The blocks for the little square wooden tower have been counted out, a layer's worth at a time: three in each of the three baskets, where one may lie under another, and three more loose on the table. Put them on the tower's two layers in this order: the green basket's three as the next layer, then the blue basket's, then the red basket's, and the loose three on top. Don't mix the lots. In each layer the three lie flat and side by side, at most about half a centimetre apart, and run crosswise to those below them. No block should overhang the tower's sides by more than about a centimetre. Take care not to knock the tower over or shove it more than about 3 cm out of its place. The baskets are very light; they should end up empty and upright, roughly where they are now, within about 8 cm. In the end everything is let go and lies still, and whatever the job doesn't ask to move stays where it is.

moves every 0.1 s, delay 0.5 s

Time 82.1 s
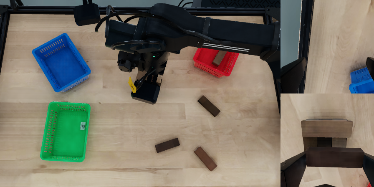C574 R509658309501600499528500596068 L465652358501600502519501402079

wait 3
R500504500500499500490
R499508500
R499509501
R499508500
R500508500
R500507500500499500490
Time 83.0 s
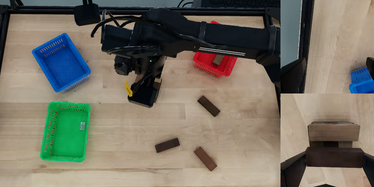C574 R508658307501600499529500596068 L465652358501600502519501402079

R499505501
R497503500
R498503500
R499503501
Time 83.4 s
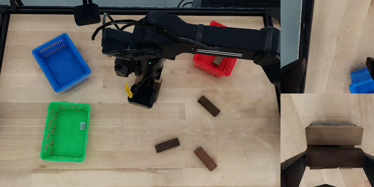C574 R508661308501600499528500596068 L465652358501600502519501402079

R500502500500500500514
R500502500500500500512
R500501499500500500510
hold
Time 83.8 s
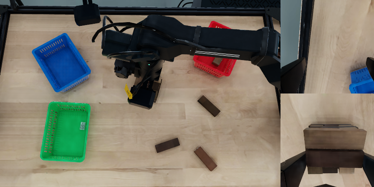C574 R508663308501600499527500596068 L465652358501600502519501402079

hold
hold
hold
R500494500
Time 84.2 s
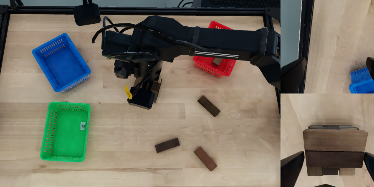C574 R508664308501600500527500596078 L465652358501600502519501402079

R500488500
R500484500
R501491500
R500497500
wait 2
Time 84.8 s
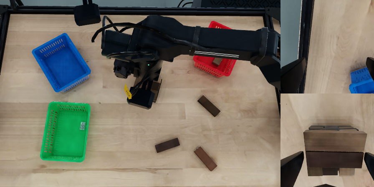C574 R507663308501600500527500596079 L465652358501600502519501402079

hold
hold
R502500503
R509498511500501500500
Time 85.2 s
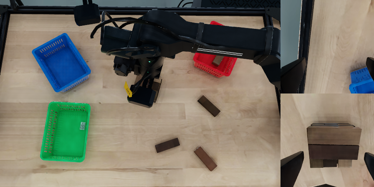C574 R508660308501600500527500596079 L465652358501600502519501402079

R519497520500503500500
R529496529500505500500
R538497534500506500500
R547497536500507500500
R554498534500508499500
R559500530500508499500
R561502524500508500500
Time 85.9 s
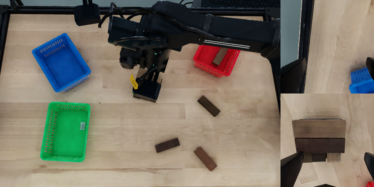C574 R513659313501600499530500595079 L465652358501600502519501402079

R561505519501508500500
R557506512500507500500
R550507506500506499500
R542507502500505499500
